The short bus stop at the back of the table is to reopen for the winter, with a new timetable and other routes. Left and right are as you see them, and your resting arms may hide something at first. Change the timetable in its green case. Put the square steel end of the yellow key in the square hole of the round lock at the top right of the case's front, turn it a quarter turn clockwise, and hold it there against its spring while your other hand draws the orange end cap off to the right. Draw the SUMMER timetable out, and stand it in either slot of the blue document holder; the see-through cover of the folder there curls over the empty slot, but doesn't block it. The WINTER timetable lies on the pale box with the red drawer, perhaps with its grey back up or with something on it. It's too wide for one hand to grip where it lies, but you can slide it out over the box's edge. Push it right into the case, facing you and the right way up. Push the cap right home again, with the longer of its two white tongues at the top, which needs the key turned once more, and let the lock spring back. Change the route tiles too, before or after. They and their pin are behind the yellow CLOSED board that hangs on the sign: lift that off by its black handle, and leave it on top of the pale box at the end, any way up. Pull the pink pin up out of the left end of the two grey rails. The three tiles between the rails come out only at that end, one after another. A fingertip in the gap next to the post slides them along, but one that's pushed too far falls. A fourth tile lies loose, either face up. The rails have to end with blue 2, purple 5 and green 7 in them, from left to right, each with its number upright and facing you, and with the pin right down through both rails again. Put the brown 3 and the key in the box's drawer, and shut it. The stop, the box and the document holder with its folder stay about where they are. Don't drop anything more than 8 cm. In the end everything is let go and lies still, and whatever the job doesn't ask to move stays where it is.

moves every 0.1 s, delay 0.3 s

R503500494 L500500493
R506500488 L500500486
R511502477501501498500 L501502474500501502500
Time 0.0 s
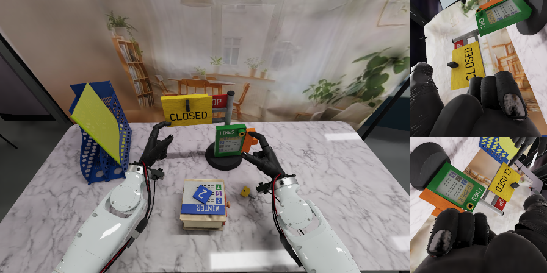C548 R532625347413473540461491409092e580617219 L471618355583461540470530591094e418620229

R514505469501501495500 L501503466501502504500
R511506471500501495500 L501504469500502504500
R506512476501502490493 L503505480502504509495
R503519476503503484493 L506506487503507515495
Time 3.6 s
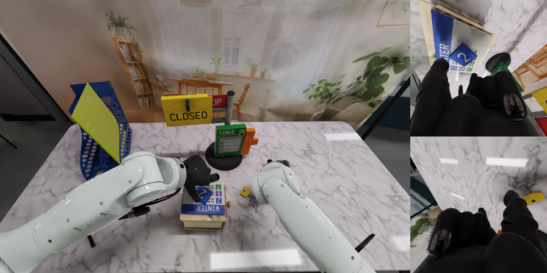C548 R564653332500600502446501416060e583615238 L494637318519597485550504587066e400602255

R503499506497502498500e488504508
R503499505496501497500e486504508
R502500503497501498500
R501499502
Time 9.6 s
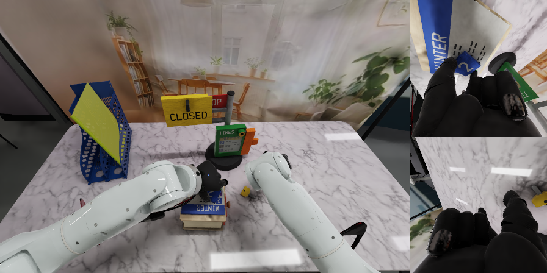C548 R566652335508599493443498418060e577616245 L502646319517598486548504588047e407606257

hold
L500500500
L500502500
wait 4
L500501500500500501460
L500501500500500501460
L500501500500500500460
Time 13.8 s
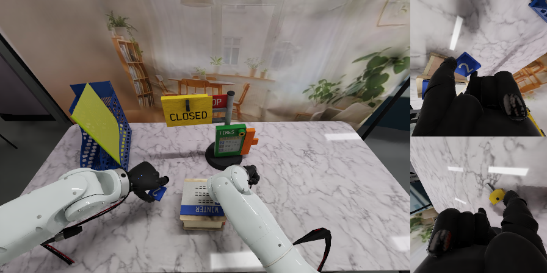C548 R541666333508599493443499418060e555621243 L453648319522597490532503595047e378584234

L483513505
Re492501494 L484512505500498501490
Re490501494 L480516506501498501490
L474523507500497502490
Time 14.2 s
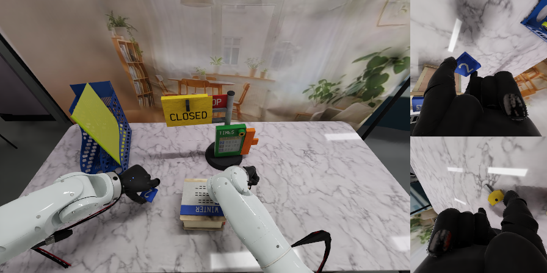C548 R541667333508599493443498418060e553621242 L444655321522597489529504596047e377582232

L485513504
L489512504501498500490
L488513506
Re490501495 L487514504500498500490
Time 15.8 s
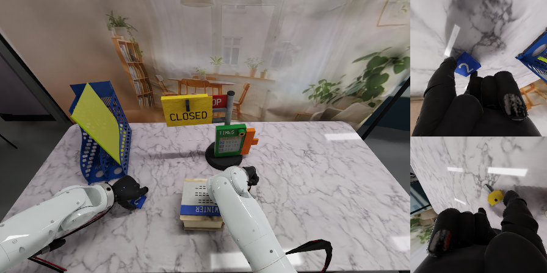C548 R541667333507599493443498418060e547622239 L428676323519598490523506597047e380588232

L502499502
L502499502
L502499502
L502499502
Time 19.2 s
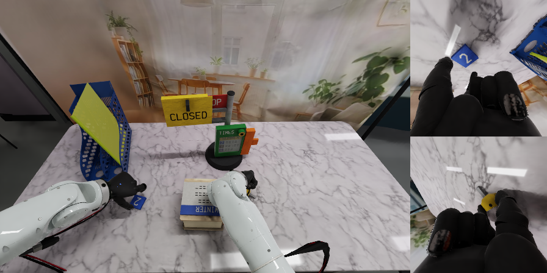C548 R541675333507599492444498417041e546622239 L428667322519597489523506597057e377583231

L503494504
L503496504
L503495504
L503495504
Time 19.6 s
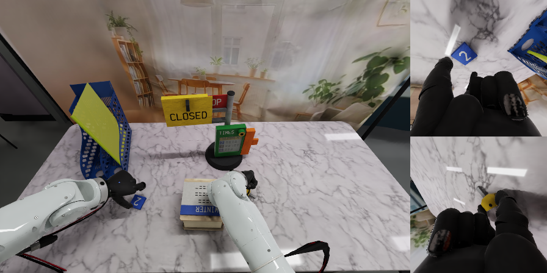C548 R541675333507599492444498417041e546622239 L428665322519597489523506597057e377581231

L502496503
L501498502
L501499501
L500499501
hold
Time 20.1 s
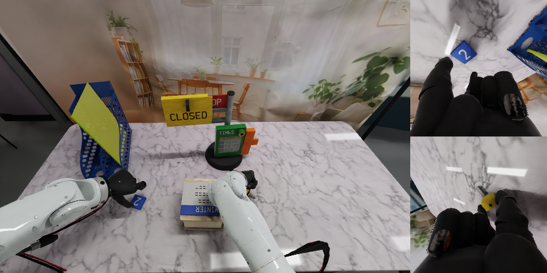C548 R541675333507599492444498417040e547622239 L429664323520598490523506597057e377581231

R501493500 L502498500499500498500
R502486500 L503497498498500496500
R502473502501498500490 L506494496496500492500
R503465504502495499490 L507493494494500490500
R502471504502495499490 L504494496495500492500
R500487506502490499490 L506493495494499490500
R499497508503483499490 L510490493492499486500
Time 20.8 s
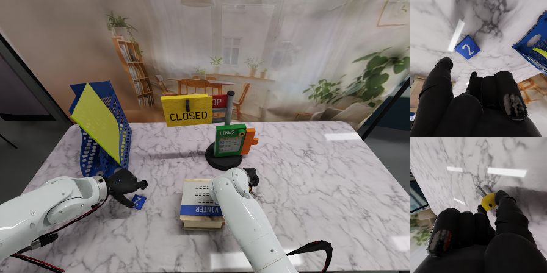C548 R542668333508599492445498416040e548622238 L432662322528595486524507597057e377581231

R500500509503480498490 L511488493492499484500
R500501509503481498490 L510488493491499483500
R499501510503481498490 L511489492491499483500
R499501509503480498490 L511490492491499484500
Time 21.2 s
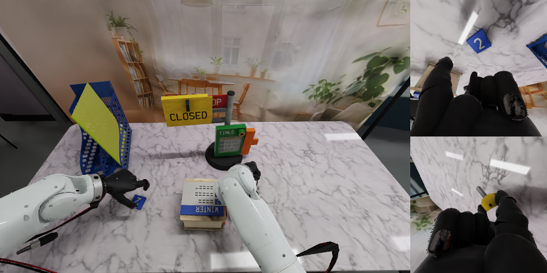C548 R543663336510599497461502408040e554622237 L436659319545586477525512596057e376581231

R499501509503480498490 L512489492491499484500
R500501509503481498490 L512489492491499484500
R500500510503481498490 L512490492491499484500
R500500510503480498490 L512490491491499484500
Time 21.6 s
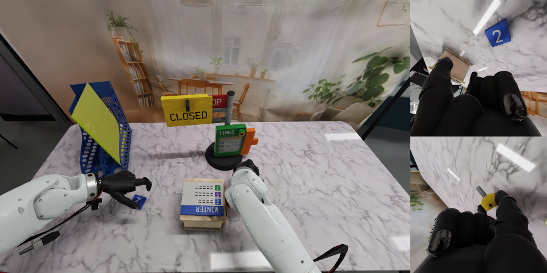C548 R542664341512599505488506401040e563622234 L441653316565569468527518594057e377582231

R500501510503480498490 L513491490490499483500
R500501510504481498490 L513491490490499483500
R500501510503481498490 L513492490490499484500
R500502510503480498490 L513491491490499484500
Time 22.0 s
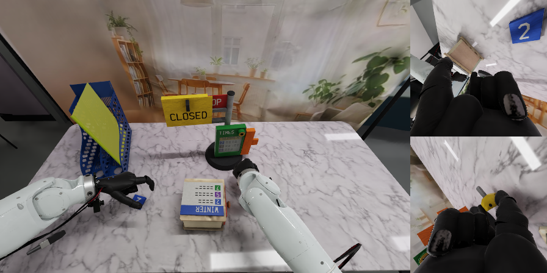C548 R542665345512598512516510402040e574619234 L447648313580547462531522592057e378584232

R501501512503480498490 L513491491490499484500
R501502511503481498490 L513491491490499484500
R501499511503481498490 L512492492489499484500
R500497509502480497490 L511492492489499485500
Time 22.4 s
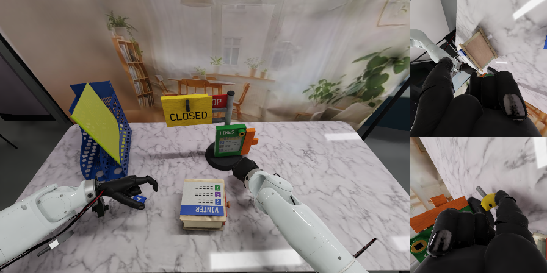C548 R541665349509597520543515411040e584615237 L452643309589520459535526590057e380588232

R500493509501481497490 L510493493488498485500
R499490508500481497490 L509492494488498485500
R499486507500480497490 L508494494487498487500
R499482506500480497490 L507494495486498487500
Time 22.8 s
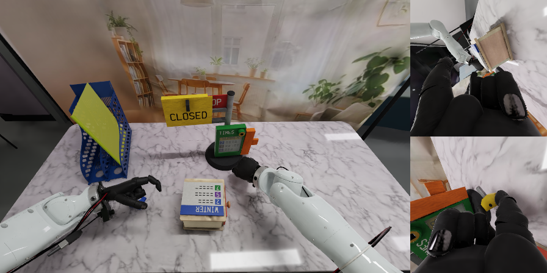C548 R541665352505597526567516427040e592609242 L457638307592493460540531586057e382591233

R498478504499481497490 L506494496485498487500e507511491
R497475503498481497490 L506495496485498488500e507512489
R496470502497481497490 L504494498485496488500
R496467502496481496490 L503494499484497489500
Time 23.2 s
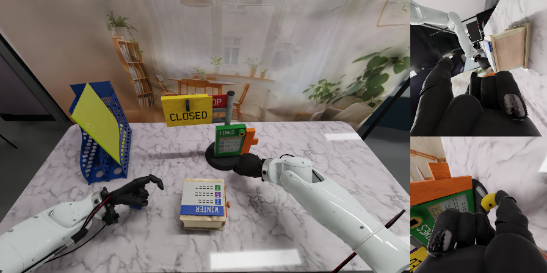C548 R540660354501597526585513449040e597602249 L460633306589468467544537582057e384593232

R496464501496481496490 L503494499484498490500
R496462500496482496490 L502494500483498490500
R496462500496482496490 L501495500483498491500
R494462500496481496490e502464530 L500496501483498492500
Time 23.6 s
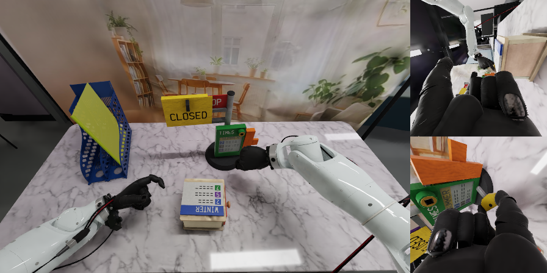C548 R538648353499598520596507474040e601593258 L461630307583447481547546575057e385596229

R495465504496483496490e497464532 L498496502482498492500
R497469509496485495490 L497496503482497493500
R497482515498492497490 L497497503482498494500
R497492519 L497497504482498493500
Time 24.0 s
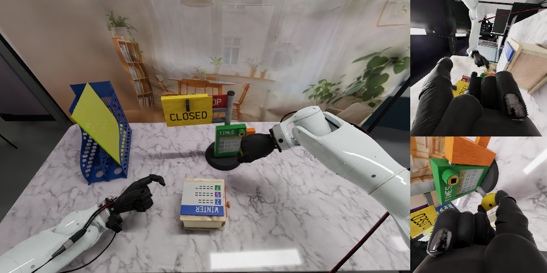C548 R536636352498599514600502497040e602583268 L462627308576435495551555566057e385595228

R499500511 L496496505482498493500
R498500503 L496496505482498494500
Re501493502 L497496506482498494500
R498500500e502492502 L499496506482497494500
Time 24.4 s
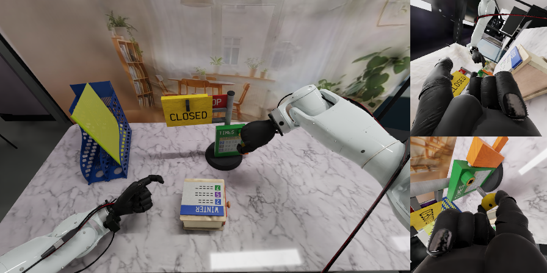C548 R536628358501599510600498509040e597575277 L460625311566428519557565550057e382592225

L504497508482497494500
L508498509482497495500
L514499513482497495500e503505497
L519499515482496495500e506510498
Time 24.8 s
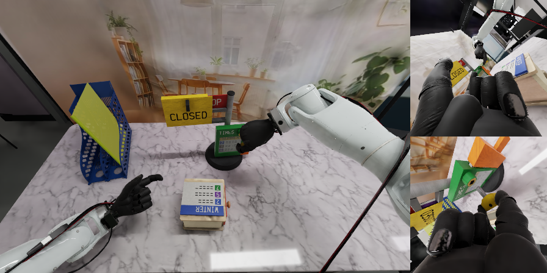C548 R535628358501599510600498509040e597573278 L459623314559429538561570537057e380588224

L525500518483495494500
L530501518483496495500
Re502492502 L520499512490498497500
Re502492502 L521498511492498497500
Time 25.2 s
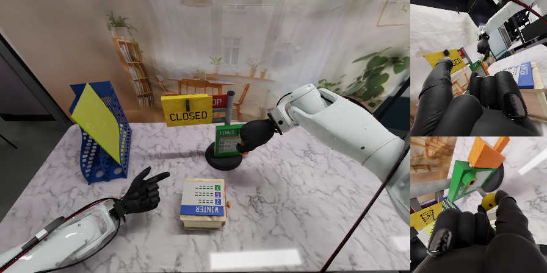C548 R535628358501599510600498509040e597573279 L465624321550439561565573520057e381590224

R503501500 L526504516488496498500
L530501515489497497500
L530501515490497497500
L531504517489496498500
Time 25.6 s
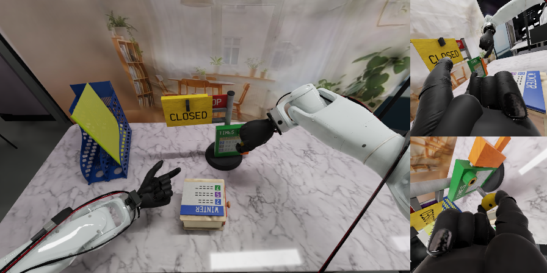C548 R535628358501599510600498510040e598571279 L473625327544449574567573510057e385596226

L534503518489496498500
L523500512493498498500
L522501512493498498500
Re501493502 L526506516490497499500
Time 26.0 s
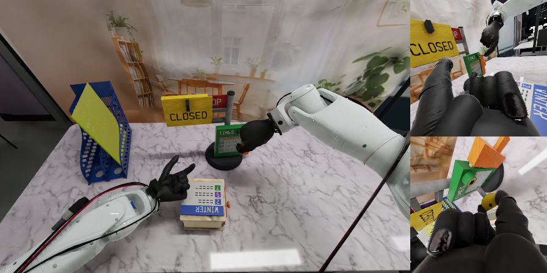C548 R535628358501599510600498509040e598571279 L485627334539461583569572502057e393604231

Re501492502 L533504518489496498500
L523501513493497498500
L520501510494498498500
L518505511493498499500
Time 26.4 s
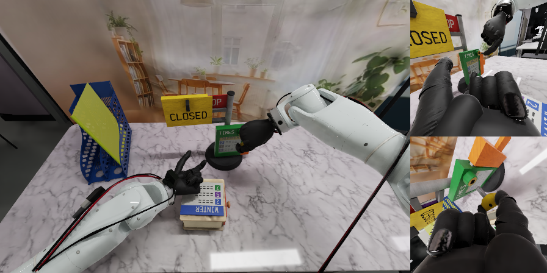C548 R535628358500599510600499509040e598570279 L493628339535470589570571497057e401609236

L519503510494498499500
L515502509495498499500
L513502506496499500500
L510502505497499500500e514505504
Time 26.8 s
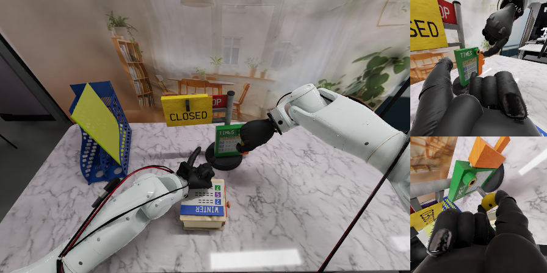C548 R535628358501599510600498510040e598569279 L502629345531479593572569492057e410614243

L506502503e510504500
L504502503498499499500
Re501493502 L505504502497499500500
Re501493502 L506503503497499500500
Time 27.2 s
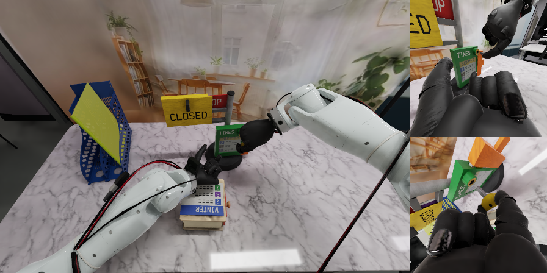C548 R535628358501599510600498510040e598569279 L507629347529483594573568490057e415615246

L507502504497499500500
L506503503
L503502501
L501502500
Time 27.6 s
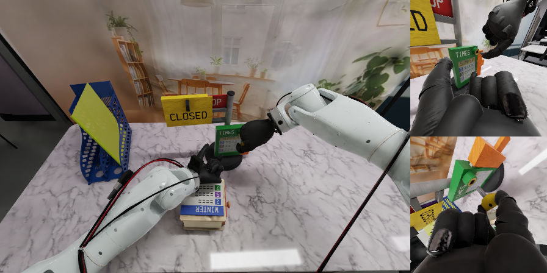C548 R535628358501599510600498510040e598568280 L509630349528486595573567489057e418616247

L500502500
L500502500
L500503499
L500502499
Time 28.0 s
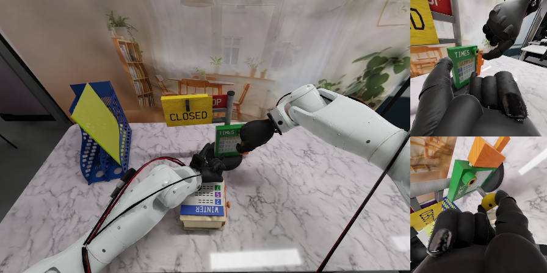C548 R535628358501599510600498510040e598568280 L510630349527487595573567488057e419616248

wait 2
R499499503
R499499505500500501490
R498499507
R498500507
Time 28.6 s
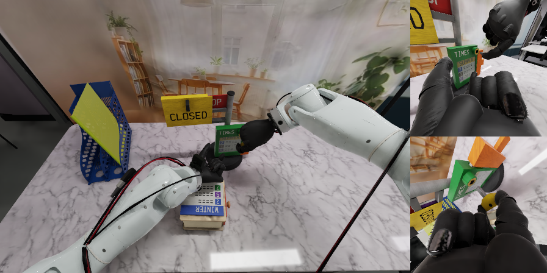C548 R535628358501599510600498509040e598567280 L510630349527487595573567488057e419616248

R498500507
R499500506
R499500506
R499500506
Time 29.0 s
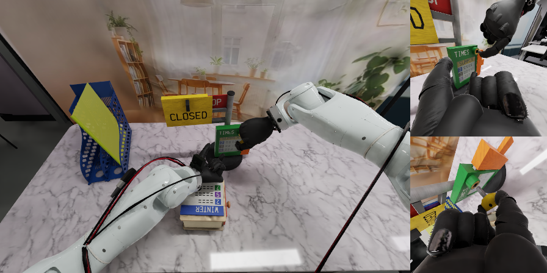C548 R535628361500599510600499509040e596567281 L510630349527487595573567488057e419616248

R499501506
R499501507
R499500507
R499500507
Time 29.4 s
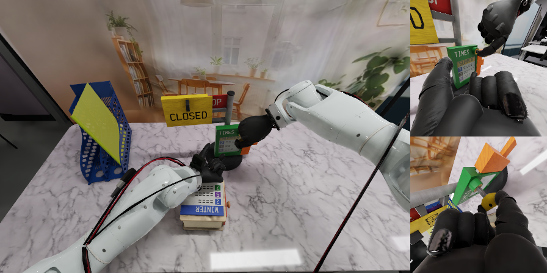C548 R534628363500599510600499509040e594567283 L510630349527487595573567488057e419616248

R500500504
Re497495503
Re499495502
hold
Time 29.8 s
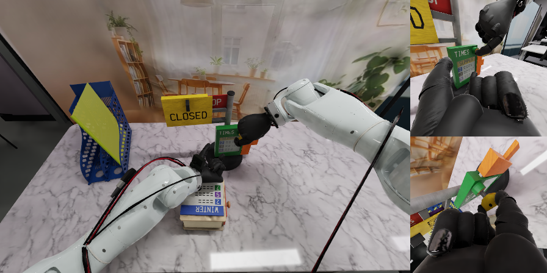C548 R534628365500599510600499509040e592567285 L510630349527487595573567488057e419616248

hold
hold
hold
R500500501500499501518
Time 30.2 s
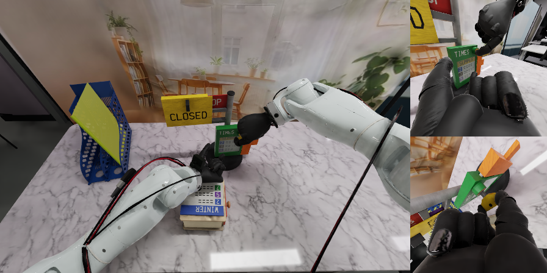C548 R534628365500599510600499510040e592565285 L510630349527487595573567488057e419616248

R499500500500499501518
R500500500500500500516
hold
hold
hold
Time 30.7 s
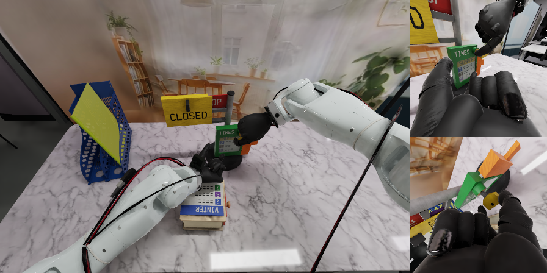C548 R534628366500599510599499510049e591565286 L510630349527487595573567488057e419616248

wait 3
R500494498
R500487495
R501477492500501500500 L503500500500499498500
R502470489500502501500 L505500500500498496500
R510472489501507504494 L512499500499496491500
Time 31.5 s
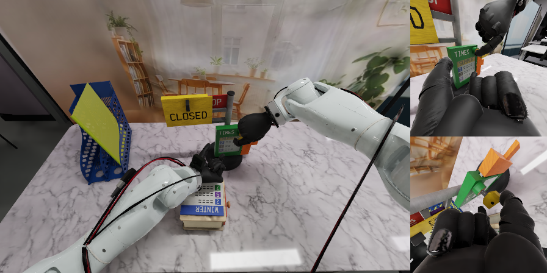C548 R534626365500600510599499510051e593565285 L510630349527487595573567488057e420616247

R518479489500512507494 L517498500499495487500
R525486488499516508492 L522498500499493485500
R526487487499517508494e529499466 L522499500498492484500
R524489490499517509494e524496469 L524499499498492483500
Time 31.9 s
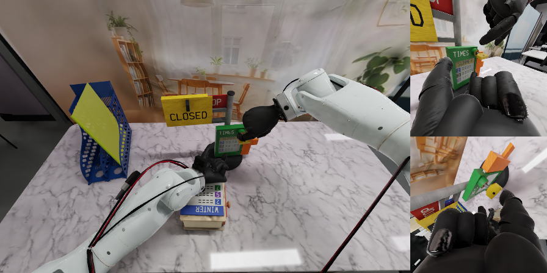C548 R537616361497599510600503502050e600562279 L513630349522485596579561491057e423618246

R523492494498516508500 L524500500498492482500
R521497499497516508500 L524500500498492483500
R519497503497517509500 L523499500498492483500
R517501508496517509495 L524498500499492483500
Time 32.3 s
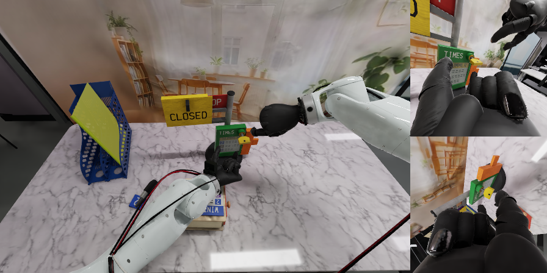C548 R548610358486599510596516477040e611563267 L521629350508483598591541500057e434621242

R515503512495516508495 L524499500499492483500
R514506514494516508500 L522500504498493484500
R515507513494517509500 L519500508498494486500
R515511511493516509500 L509499513499496492500
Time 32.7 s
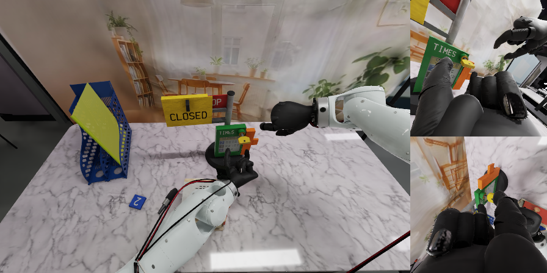C548 R554609359477597509587525457036e615563260 L529629350495484598597521509057e446622239

R516513509492515508500 L503497516
R517516506491515508500 L498496512
R516518504491515509500 L499496506
R516521503490514509500 L500497502
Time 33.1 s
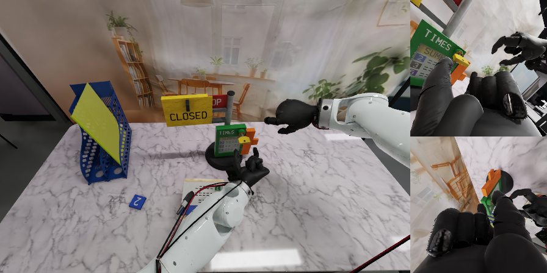C548 R560612365465593506568530434034e615565259 L536630353484488598599504516057e458620240

R515522503489514509500 L500497502
R509524506488513510500 L499497501
R504526508488512510500 L499497501
R498528512488511510500 L499497501e495500506
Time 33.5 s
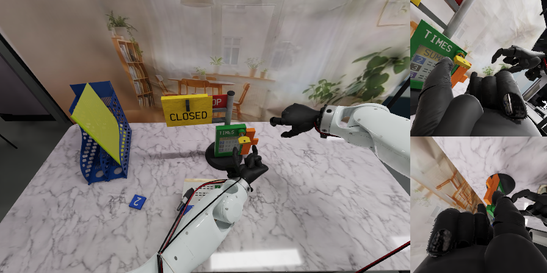C548 R567619367454589502549527417034e614568259 L536630355484488598598504517057e458620242

R495530514488511511500 Le494500506
R489531516488509511500
R489529515489508509500
R490522512492506507500
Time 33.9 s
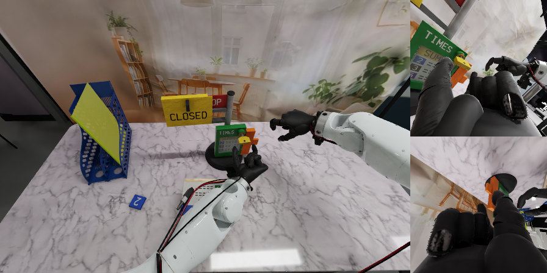C548 R567628371440580496531518407034e611572263 L535629355483488598598503517057e458620242

R493518510494505506500
R494516509495504505500
R494514507495503505500
R495511505496502504500
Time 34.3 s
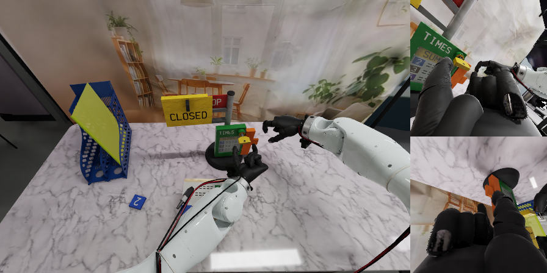C548 R563637377430571493519509402034e603578270 L536629355484487598598503517057e457620243

R497508505497502503500
R497506504497502502500 Le496500505
R497505504498502502500 Le495500505
R496505504498502502500
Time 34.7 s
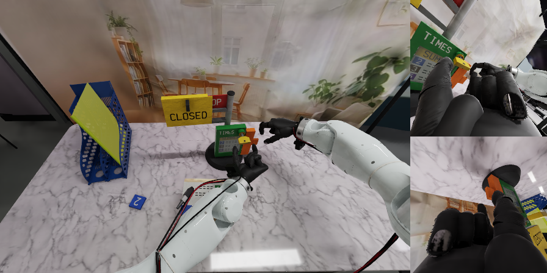C548 R560642379426566491515504401034e598580274 L536629355484487598598503517057e457620243

R496506504498501502500
R497505503498501502500
R499502502
hold
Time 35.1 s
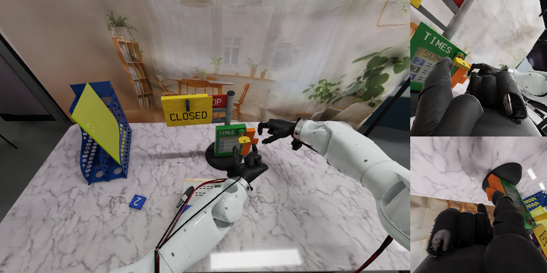C548 R559644381424564491512501401034e595582276 L536629355484487598598503517057e456620244

hold
hold
R495502500 L500501504500500500496
R492504500 L499502508
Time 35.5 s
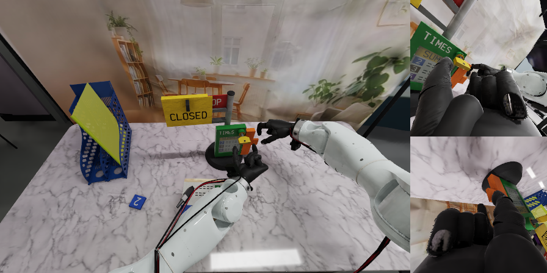C548 R559645381423563491511500401034e593582277 L536629355484487598598503517057e456620244

R489506499500499501494 L499502510
R488507499500499501494 L498501511
R490507498 L499501510
R493507499 L499501509
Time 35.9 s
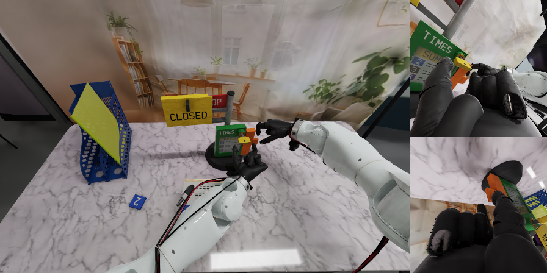C548 R557646381423563491511500401032e592583278 L535629357484487598598504517057e456619246

R494505499 L499501506
R494505499 L499501506
R494506498 L499501507
R492506498 L499501507
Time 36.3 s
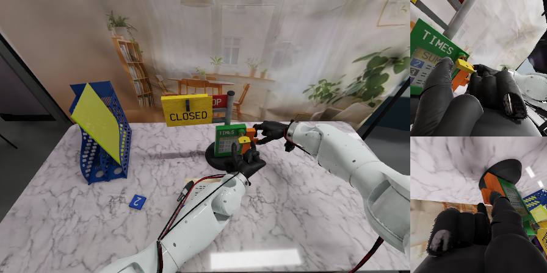C548 R554647381422562491512500401027e591584278 L535630360484487598598504517056e457618248

R494504498 L499500505
R497502499 L499500502e497499504
R499502499500500500474 L500500501500500500460
R499502499500500500474 L500500500501501501460
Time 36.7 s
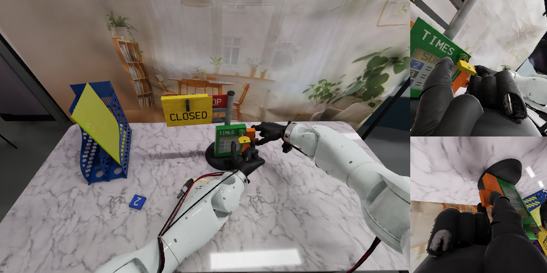C548 R552649381422562491511500401027e590584278 L535630362484487598598504517056e457618250

R499502499 L500500500500500500463
R499502499 L500500500500500500463
R499502499 L500500500500500500463
hold
